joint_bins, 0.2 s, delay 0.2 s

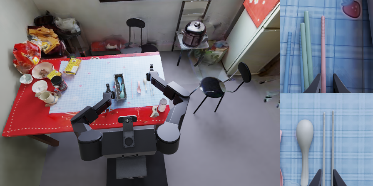R joints -66 27 76 -68 -74 -39 57, 623 -207 119, 42 0 -91, 0 -100 0, 13. L joints 42 -27 -64 81 56 48 -48, 543 183 13, 54 2 -84, 4 -100 0, 14. Camera -181 -47 1259, 50 -3 -87, -8 -100 -1

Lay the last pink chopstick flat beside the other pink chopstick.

128 128 128 129 128 128 128 37 128 128 128 128 128 129 128 0
